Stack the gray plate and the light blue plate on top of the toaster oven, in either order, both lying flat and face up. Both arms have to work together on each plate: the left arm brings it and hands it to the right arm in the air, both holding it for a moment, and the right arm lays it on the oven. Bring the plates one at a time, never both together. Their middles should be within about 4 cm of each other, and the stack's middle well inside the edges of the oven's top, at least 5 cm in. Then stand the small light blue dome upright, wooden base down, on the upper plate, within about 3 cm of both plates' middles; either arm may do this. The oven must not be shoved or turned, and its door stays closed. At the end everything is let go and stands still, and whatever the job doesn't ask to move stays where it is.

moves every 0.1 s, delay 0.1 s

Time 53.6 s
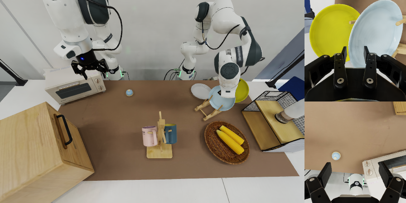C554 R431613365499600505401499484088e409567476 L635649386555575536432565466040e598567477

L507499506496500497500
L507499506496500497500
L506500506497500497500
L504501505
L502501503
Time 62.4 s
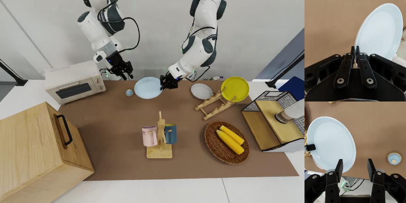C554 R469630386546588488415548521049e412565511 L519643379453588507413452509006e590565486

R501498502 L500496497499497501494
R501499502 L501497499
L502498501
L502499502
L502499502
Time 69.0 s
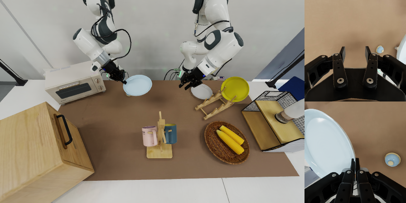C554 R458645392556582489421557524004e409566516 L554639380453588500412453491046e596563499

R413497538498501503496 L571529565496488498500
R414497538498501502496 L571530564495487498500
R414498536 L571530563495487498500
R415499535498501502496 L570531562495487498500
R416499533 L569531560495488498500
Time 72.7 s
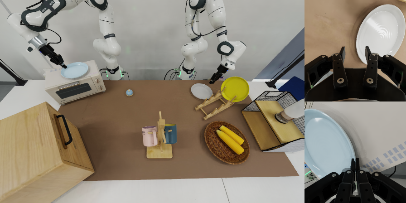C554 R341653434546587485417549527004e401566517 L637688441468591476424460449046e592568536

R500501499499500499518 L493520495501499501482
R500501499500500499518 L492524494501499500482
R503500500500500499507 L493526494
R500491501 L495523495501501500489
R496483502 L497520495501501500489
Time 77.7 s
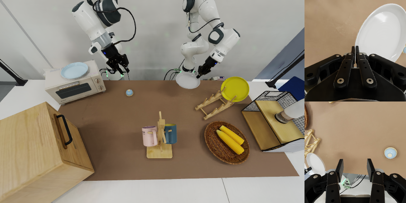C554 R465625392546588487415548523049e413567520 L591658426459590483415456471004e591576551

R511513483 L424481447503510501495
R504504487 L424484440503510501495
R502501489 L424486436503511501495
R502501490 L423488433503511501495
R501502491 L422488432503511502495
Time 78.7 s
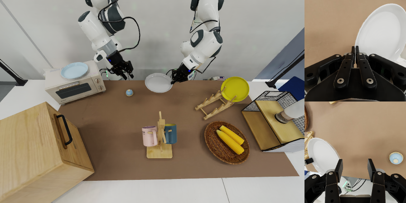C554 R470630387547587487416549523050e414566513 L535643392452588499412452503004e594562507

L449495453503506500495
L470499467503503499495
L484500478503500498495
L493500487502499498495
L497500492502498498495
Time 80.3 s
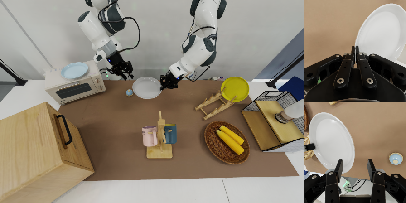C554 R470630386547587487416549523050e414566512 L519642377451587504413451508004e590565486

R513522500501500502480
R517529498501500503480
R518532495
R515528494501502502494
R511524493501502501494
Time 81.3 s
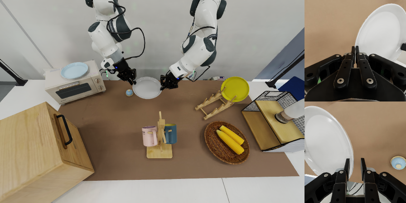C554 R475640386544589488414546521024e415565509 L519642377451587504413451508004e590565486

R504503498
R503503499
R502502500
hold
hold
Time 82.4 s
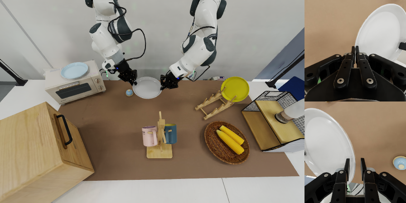C554 R477641385545589488415546523016e415565508 L519642378451587504413451508004e590565487

R499500500500499501492
R498500500500499501495
R498500500500499501495
R498500500500499501495
hold
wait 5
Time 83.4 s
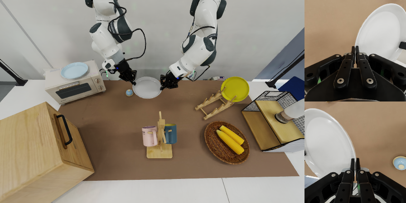C554 R477641385545589488414546523005e415565508 L519641378451587504413451508004e590565487

hold
hold
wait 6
L501499499500500500540
L501499499500500500540
L501499499500500500540
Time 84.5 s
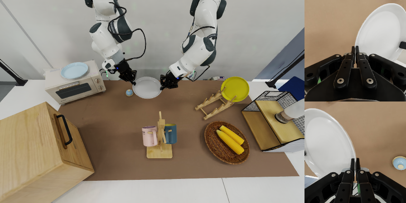C554 R476641385544589488414545523005e415565508 L519642378451587504413451508010e590565487

R502499500 L500499500500500500530
R506498500 L502491501500501500517
R507498500 L506483502
R499498503 L526476502
R491498506 L545472503
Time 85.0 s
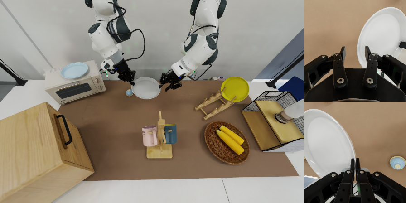C554 R475642385543589489413545523005e414565508 L522639377451587503413451507045e591564488

R473498512 L563475504
R456496519 L573481506
R438494526499502498495 L563488507
R427492532499503498495 L549494509
R421491538498503498495 L526499508
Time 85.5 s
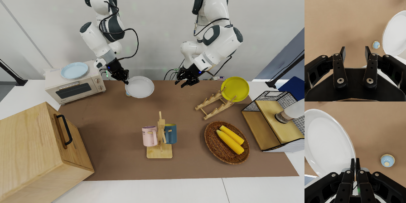C554 R462642388543590490413544523005e414566513 L546631377451587503413451507045e595563494

R417492541498502498495 L509502507
R415493542498502499495 L500503505
R414495541 L498503505
R415496540 L498503504
R417496539 L497502504
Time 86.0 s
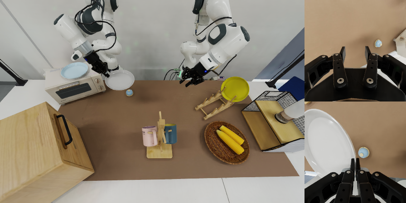C554 R428639401545589488415546525005e413569527 L551630378450587503413450507045e595563496

R417496537498501500495 L498502503
R418496536 L498502502
R418496535
R418496535499501500495
R417494533
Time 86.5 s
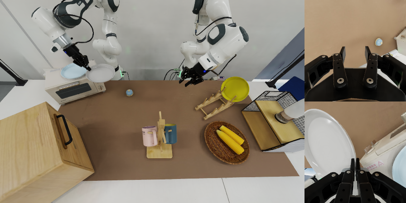C554 R395638414545588486415547526005e413572533 L550631379451587504413451508045e595563496

R416492531500501500495
R414492529
R413493527
R412495525501500499495
R413497524
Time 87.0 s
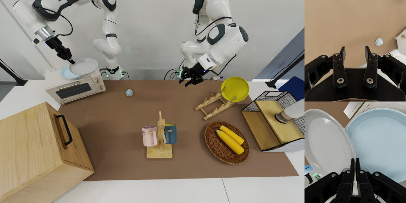C554 R363636427544588483416547527005e410571530 L550631380451587504413451508045e595563496

R430511517
R448523511503499500495
R471530504503499500495
R484531499503499501495
R490525496
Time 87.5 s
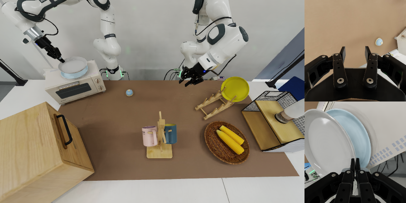C554 R343641435546587484417549527005e404567521 L550631380451587504413451508045e595563496

R493520496
R495513497
R495508498
R495505498
R495505498
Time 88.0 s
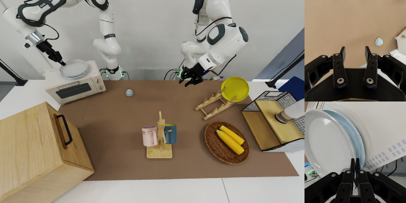C554 R342646434546587486417548528005e402566518 L550631380451587504413451508045e595563496

R497504499
R498503499
hold
hold
hold
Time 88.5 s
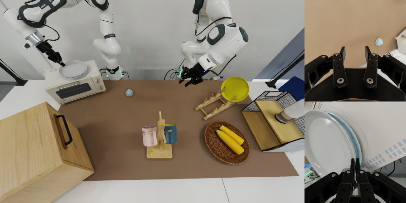C554 R341648433545588485416547528005e402566518 L550631380451587504413451508045e595563496

hold
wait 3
R501500500500500500517
R501500500500500500517
R501500500500500500517
R501500500500500500507
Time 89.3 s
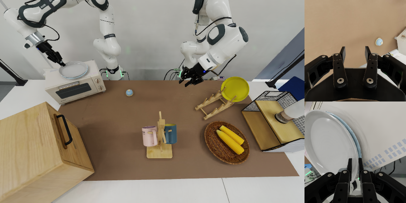C554 R341648433545588485416547528018e402566518 L550631380451587504413451508045e595563496

R497492502
R493483503
R493463503
R496444503
R525446500501499501540
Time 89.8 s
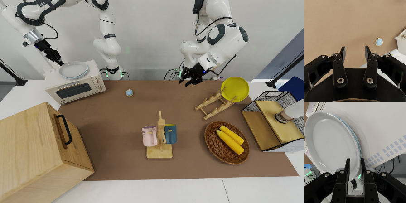C554 R339643434544588484416547527022e403567519 L550631379451587504413451508045e595563496

R552455495503498504540
R579472490504498506540
R592486490504498507540
R598496494504499508539
R597501495503500509526
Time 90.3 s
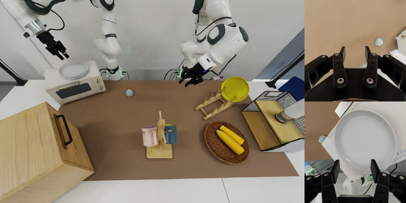C554 R359630430540591488412542523067e410570528 L550631379451587504413451508045e595563496

R596503493502501509514
R596503491501501508500
R595503490501501508500
R594503489501501507500
R594504488501501507500
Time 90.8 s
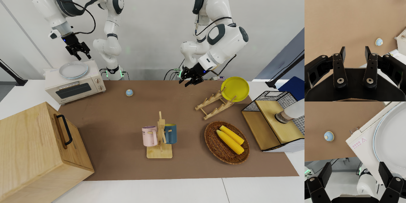C554 R395630427528596493407529521087e420577541 L550631379451587504413451508045e595563496

R593505488501501507500
R591514487502500507500
R589523487502500508500
R581540488503500508500
R575553489504500507500
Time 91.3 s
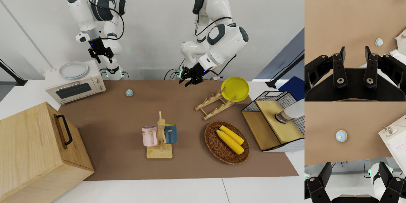C554 R428634423516599494403516517087e423581545 L550631379451587504413451508045e595563496

R563568490504500506500
R554577491505500506500
R546584493505500505500
R543587494505500505500
R537587496505500503500
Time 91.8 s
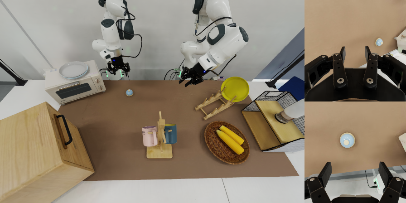C554 R448659419503600496401503514087e425578540 L550631379451587504413451508045e595563496

R532587497505501502500
R524573499504502499500
R517559500504503498500
R512536500504504497500
R510519499503504497500
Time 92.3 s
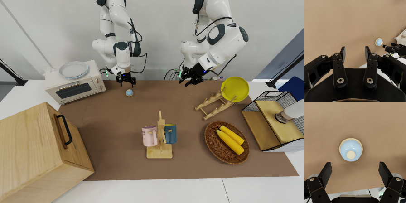C554 R455686419497600497401498511087e426572526 L550631379451587504413451508045e595563496

R509508499502504497500
R509504500502504497500
R509503500502503498500
R509503500502503498500
R508502500501503498500
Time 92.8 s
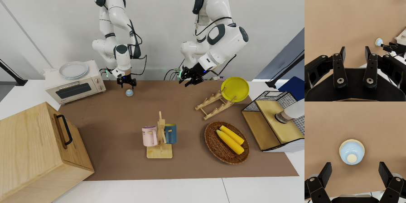C554 R456690419498600499401499512087e426570522 L550631379451587504413451508045e595563496

R507501499501502498500
R504500499
R502500499
hold
hold
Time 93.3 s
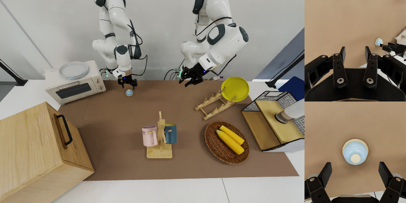C554 R458690419500600500401500514087e426570520 L550631379451587504413451508045e595563496

hold
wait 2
R499512502
R498524502
R497532503
R496536504
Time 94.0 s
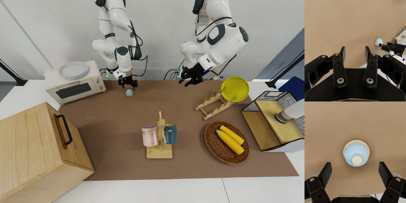C554 R458693418500600499401500514087e426569518 L550631379451587504413451508045e595563496

R496531503
R497525502
R497516502
R496509501
R495505501
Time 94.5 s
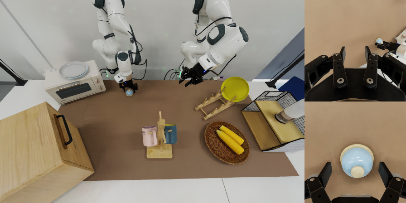C554 R459702419502600500401502515087e426567510 L550631379451587504413451508045e595563496

R494503501
R494503501
R494502501
R494502501
R495502501
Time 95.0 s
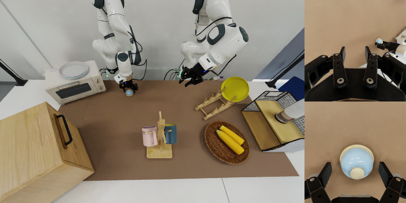C554 R458702419502600500401501514087e426567509 L550631379451587504413451508045e595563496

R497501501
hold
hold
hold
hold
R500500500500500500460
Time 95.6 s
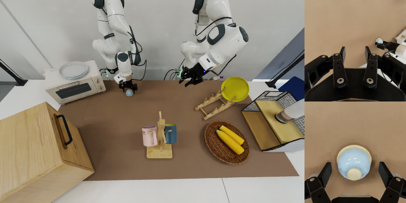C554 R457703419500600500401500514087e426567509 L550631379451587504413451508045e595563496

R500500500500500500460
R500500500500500500460
R500500500500500500460
R499502502501500500460
R499502502500500500460
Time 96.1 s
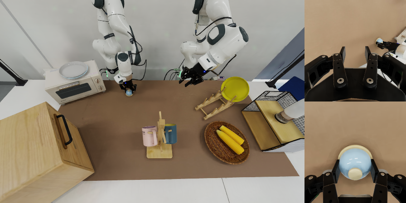C554 R457703419500600499401500514057e426567510 L550631379451587504413451508045e595563496

R499502502500500500460
R499502502
R499490502
R499478502
R497457502
R496437500500501500490
R491418499499501500490
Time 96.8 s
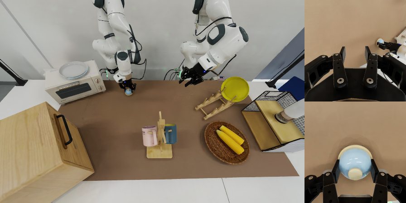C554 R456699420500600501401500515057e425568514 L550631379451587504413451508045e595563496

R487407500499502499490
R480402502498502499490
R476401504498501499490
R471402505499501499490
R469405506500501499490
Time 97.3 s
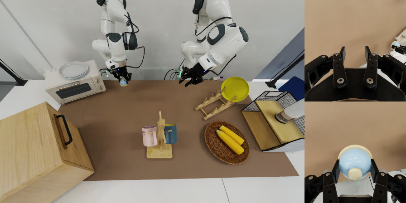C554 R449669419499600500402499522057e425574533 L550631379451587504413451508045e595563496

R458413507500502499490
R448421507501502499490
R434437507501502499490
R425451508501502498490
R419468509501502498490
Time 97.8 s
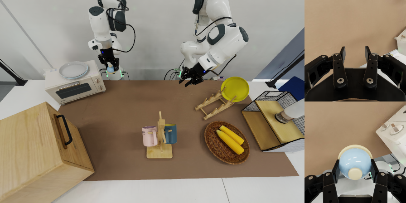C554 R429641421498600499404499529057e424578541 L550631379451587504413451508045e595563496

R416479511501502498490
R415486511501501498490
R415491512501501498490
R415494512501501498490
R415495511501501498490
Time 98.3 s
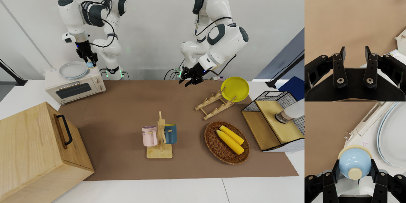C554 R395636424498600499407499536057e424578540 L550631379451587504413451508045e595563496

R415497507501501498490
R414497504500501498490
R432507500
R450517497
R472523495
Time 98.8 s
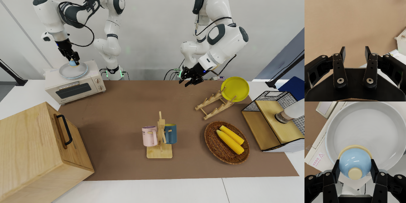C554 R366639428499600500409499542057e423574535 L550631379451587504413451508045e595563496

R486525495500497499490
R493516497500497500490
R495506499499497500490
R496498500498497500490
R496495499498497500490
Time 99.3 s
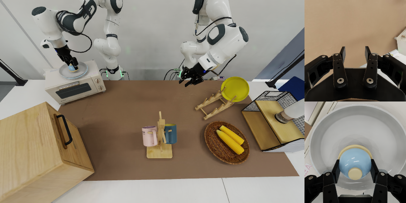C554 R362647427500600502409499542057e421572531 L550631379451587504413451508045e595563496

R496495499498497500490
R496495499498497500490
R496495500
R497495500
R499496500
